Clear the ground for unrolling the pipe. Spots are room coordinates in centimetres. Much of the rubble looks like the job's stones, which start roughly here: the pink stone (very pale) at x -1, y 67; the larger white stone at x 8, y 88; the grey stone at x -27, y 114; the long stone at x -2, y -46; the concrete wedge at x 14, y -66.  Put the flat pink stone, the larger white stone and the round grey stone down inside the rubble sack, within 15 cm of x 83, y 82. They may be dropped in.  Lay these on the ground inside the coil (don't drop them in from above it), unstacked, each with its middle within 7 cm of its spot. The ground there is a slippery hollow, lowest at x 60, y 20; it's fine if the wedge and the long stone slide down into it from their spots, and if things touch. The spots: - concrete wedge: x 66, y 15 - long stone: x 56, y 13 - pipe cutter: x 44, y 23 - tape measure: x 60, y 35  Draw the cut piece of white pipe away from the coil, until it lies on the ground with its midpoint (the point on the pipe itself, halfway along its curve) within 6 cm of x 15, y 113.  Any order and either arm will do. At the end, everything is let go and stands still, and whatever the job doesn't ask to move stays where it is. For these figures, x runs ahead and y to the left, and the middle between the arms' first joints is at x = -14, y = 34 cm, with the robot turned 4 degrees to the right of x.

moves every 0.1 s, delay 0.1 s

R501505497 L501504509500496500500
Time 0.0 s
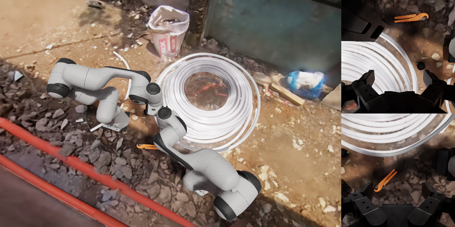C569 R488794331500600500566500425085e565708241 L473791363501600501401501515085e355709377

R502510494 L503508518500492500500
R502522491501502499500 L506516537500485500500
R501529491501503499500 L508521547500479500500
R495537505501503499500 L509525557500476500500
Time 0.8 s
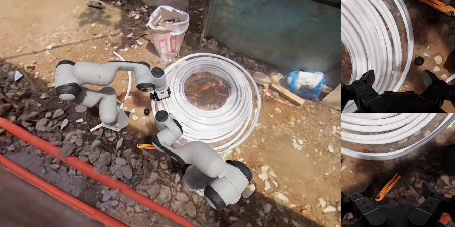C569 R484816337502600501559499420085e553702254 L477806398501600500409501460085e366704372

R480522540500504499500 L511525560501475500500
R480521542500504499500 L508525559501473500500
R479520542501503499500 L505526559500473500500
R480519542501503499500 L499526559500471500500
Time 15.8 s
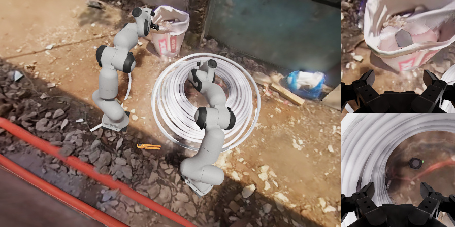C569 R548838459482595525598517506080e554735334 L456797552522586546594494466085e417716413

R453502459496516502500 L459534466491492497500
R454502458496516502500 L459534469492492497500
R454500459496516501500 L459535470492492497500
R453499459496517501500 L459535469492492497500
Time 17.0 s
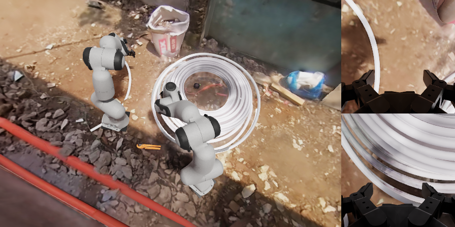C569 R487840404491599513574516434085e527712307 L402841510518597518597479512085e404710409

R465510451497518500500 L467528458492491499500
R467511450497517500500 L467528456491491499500
R471513449497517500500 L470525453491490500500
R472514448497517500500 L472523451491490500500
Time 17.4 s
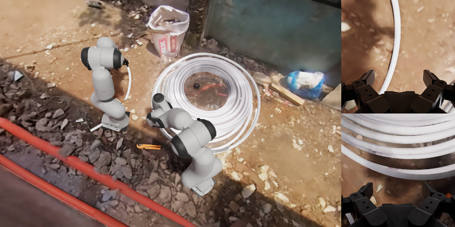C569 R469845380494599509551510415085e521709300 L385855490517598506593482531085e401710410

R475516446497517499500 L475521448492491501500
R476517446497517499500 L476519447492491501500
R478518446498517499500 L478517445492490501500
R479519446498516500500 L479515445492490501500
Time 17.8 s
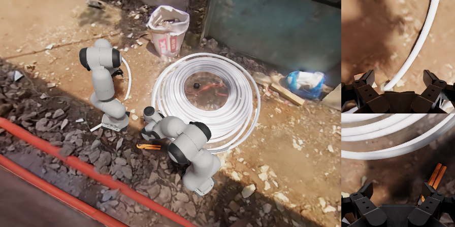C569 R458852356497600504528505404085e516709295 L374864467516599496587488547085e399710411

R479521446498516499500 L480517445493491502500
R479522447497517499500 L481519445493491502500
R480529454498514499500 L485528452494493502500
R483535461499512500500 L489534460495495501500
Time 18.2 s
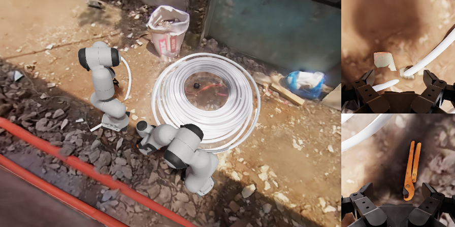C569 R449861333500600501504501400085e509710292 L366872443514598487580496560085e397711413

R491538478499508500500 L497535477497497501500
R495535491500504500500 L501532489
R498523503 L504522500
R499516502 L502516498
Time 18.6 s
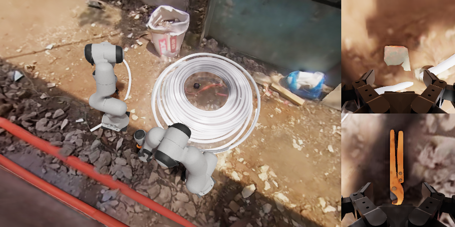C569 R446875324501600499494499400085e498717295 L364885433513598483577500563085e398721426

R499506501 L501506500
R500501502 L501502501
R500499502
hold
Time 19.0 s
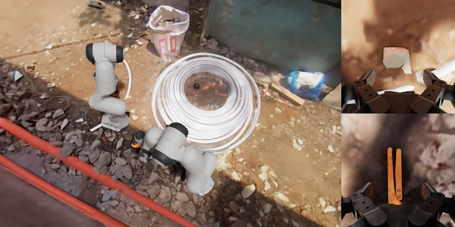C569 R446878324501600500494500400085e496720296 L364887433513598484577500563085e398724430

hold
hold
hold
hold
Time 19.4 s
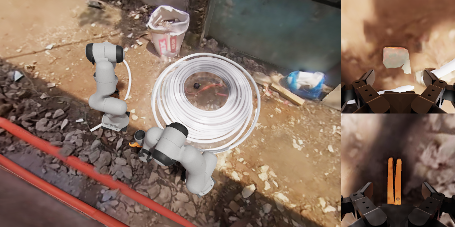C569 R446878324501600500494500400085e496720296 L364887433513598484577500563085e398724430

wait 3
R490501502500500500480 L500505499
R481502504500501500480 L499510499500499500500
R467505507500502500484 L498519497
R460507509500503500493 L497524498
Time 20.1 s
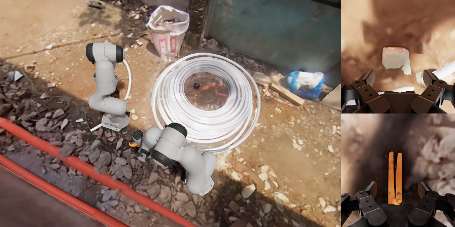C569 R441878325500600500493500400068e494721296 L364890433514598484577499564085e397726432

R470517507 L499523498500499501500
R484525504 L499518499
R497526502 L501512499
R497519502 L501510498
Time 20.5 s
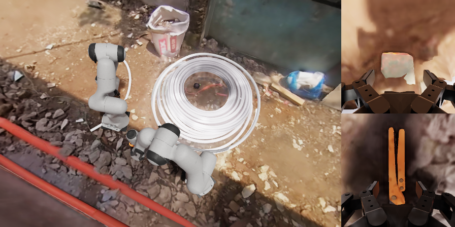C569 R431885327500600500491500400065e486729297 L364898432514598484576500565085e396734439

R498513501 L500510498
R498514500 L500511498
R499515501 L500510499
R498513501 L500508499
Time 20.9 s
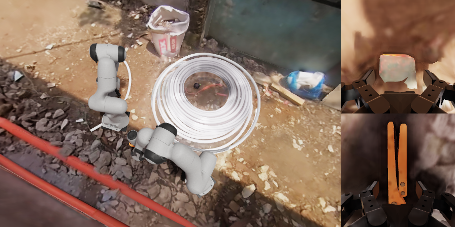C569 R430891327500600500491500400065e483733299 L365902431514598484576500565085e396738441

R499507501 L499504499
R499502500
R499501500500500500460 L499500500500500500460
R499501500500500500460 L499501500500500500460
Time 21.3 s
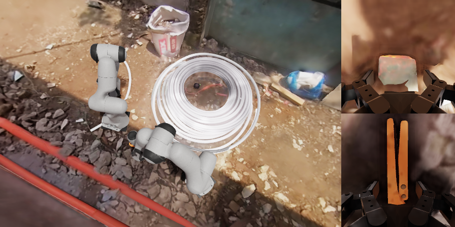C569 R430893327500600500491500400065e482736300 L365904431514598484576500565085e396740442

R499501500500501500460 L499501500500500500460
R499501501500501500460 L501500500500500500460
R500501500500500500460 L502502500499500499460
R500501500500500500466 L502502500499500499460
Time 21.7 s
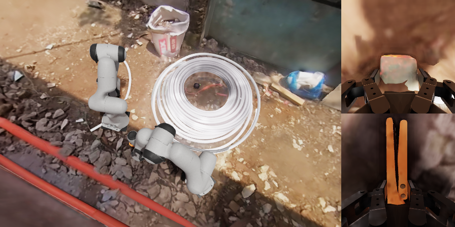C569 R430893327500600500490500400034e482736300 L365903431513598484576500565064e396739442

R500501500500500500466 L502502500500500499460
R500501500500500500466 L502502500
L502502500
L502502500
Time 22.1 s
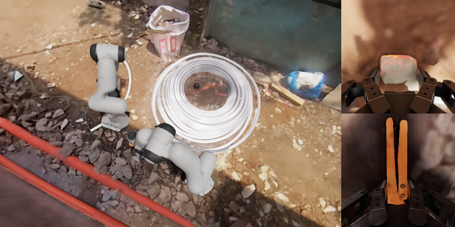C569 R430893327500600500490500400034e482735300 L365903431514598484576500565064e396738442

L502502500
L502502500
L502502500
L502502500
L502502500
L502502500
L502502500
R500491500 L500493501
R500481500 L499484503
R501458500 L496464506
R501440501 L495450506
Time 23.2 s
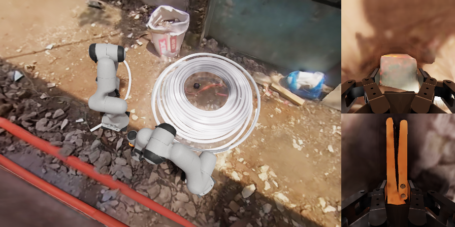C569 R430889327500600500490500400034e484732299 L364899432514598485576499565064e396734438

R509433510 L499443514500502500490
R515436519499502500490 L503442521501503499490
R526450536499503500490 L512452535503505499490
R531459544500503500490 L518461541505507498490
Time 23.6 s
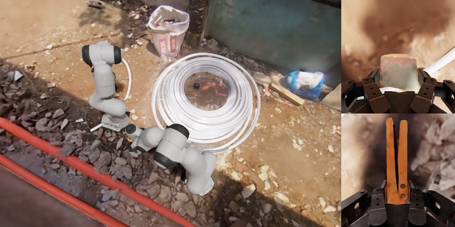C569 R432867331500600500489500401034e497718293 L363879439514598486578498562064e397716421

R535472550500504500490 L523475547506509499490
R535478550500504500490 L526482550507510499490
R534479551500504500490 L529483552508510499490
R533477552500504500490 L530482550508509498490
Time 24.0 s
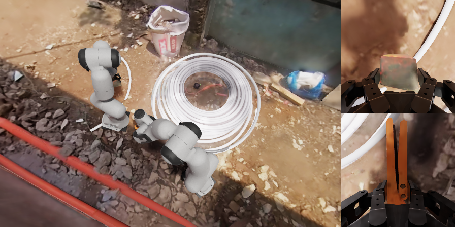C569 R446855352500600500483500401034e508712295 L373866459515599494586490551064e398709409

R535477550499504500490 L531478547508510498490
R538479549499504500490 L531476546508510499490
R542481547500504500490 L533473545508510500490
R542483545500504500490 L534472543507510500490
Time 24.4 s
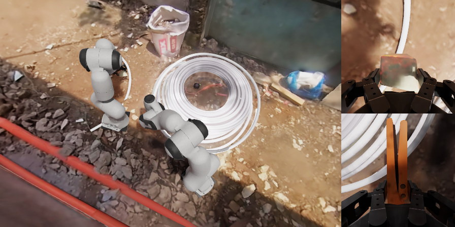C569 R464847377500600500476500403034e514712300 L387855483517598506593482533064e400708407

R545484543500504500490 L534471541507510500490
R547486543500505501490 L534470540508509500490
R550488540500505501490 L535469539508509501490
R551489537499504500490 L535468538508510501490
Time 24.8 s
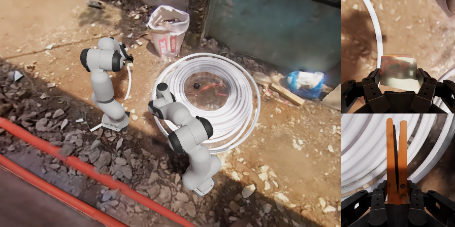C569 R484842396500600500469500405034e519712305 L402842502518597516597479516064e402708405

R553490535499504500490 L535466538508509501490
R554490534500504500490 L535466537508509501490
R557492531500504500490 L535467536508509502490
R556494529500504500490 L536468537508509502490
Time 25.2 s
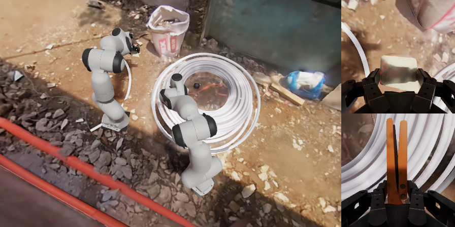C569 R508839411500600500463500407034e524715312 L417828518519595526598480498064e405708404

R557495529500504501490 L536468537508509503490
R558495528500504501490 L536467537508510503490
R559494527500504501490 L536466537508509503490
R558494528500504500490 L535467538508509503490
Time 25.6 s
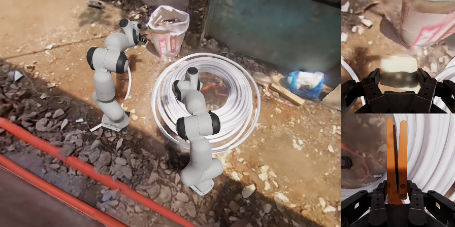C569 R530839421500600500458500409034e529718318 L431815532520592534597485483064e409709406

R557502527500504500490 L535469540508509504490
R556510526499505500490 L535469541508508503490
R546529520499504501490 L534471543508507503490
R537542515500503501490 L533473545508507502490
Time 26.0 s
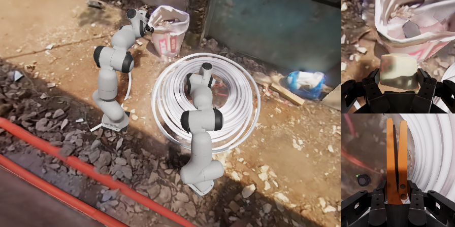C569 R557844433500600499451500413034e536728329 L448799551521587544594493468064e416716413

R517556506 L531479550508506502490
R505559501 L530482554508504501490
R496557497 L525492556507502499490
R496554497 L522500557506501498490
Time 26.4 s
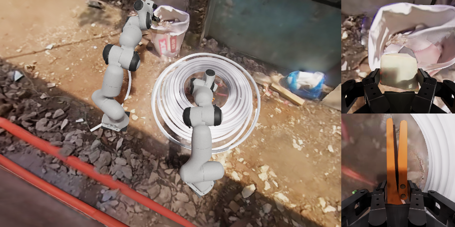C569 R564869435500600499449499414034e539742339 L460791572523582553592500460064e422728425

R498544498 L516516550504501498490
R498536499 L515526541503500498490
R499521501 L513534526
R500514502 L510537517
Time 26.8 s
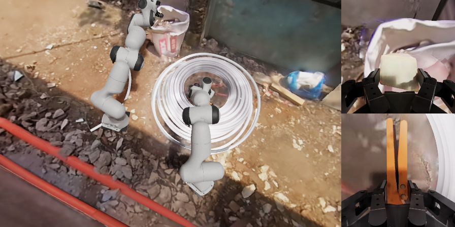C569 R563890432500600499449499414034e539754344 L466799590525578557592500460064e424749440

R501509503 L506535509
R500509503 L504531506500500500490
R500508502 L503521502
R500507502 L504513501
